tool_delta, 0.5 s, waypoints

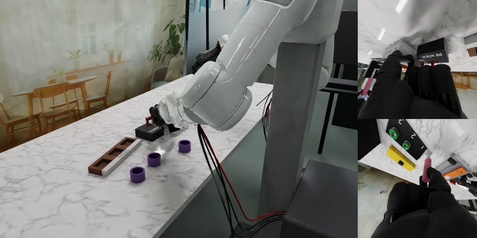R 94 312 1212, -29 92 -26, 81 8 -58, 16, tips 8 -122 197, 5 -152 195, -9 -122 125, 3 -126 100, 12 -121 79. L -36 440 997, 37 76 53, -82 0 58, 29, tips -22 123 218, -18 157 199, -22 125 120, -8 126 111, 4 126 102. Camera 496, 0 39 92, 100 1 0

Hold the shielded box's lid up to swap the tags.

R500500500500500500485t500500500i500500500 L499501499500500500476t507508497i504493496
